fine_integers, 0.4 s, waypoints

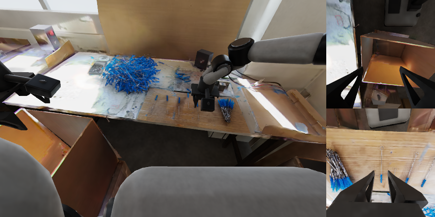R 443 -106 34, 0 0 -100, 13 99 0, 33. L 281 398 163, 3 1 -100, -100 -1 -3, 89. Base. Camera 62 61 412, 69 -1 -72, 0 -100 2
44292,-10647,3390,2092,31338,-45,3319,28098,39824,16317,-22096,21919,-218,8936,0,0,0

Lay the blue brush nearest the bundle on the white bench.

44370,-10596,813,2112,31350,25,3376,28090,39830,16304,-22100,21913,-217,8936,-7,1,-2
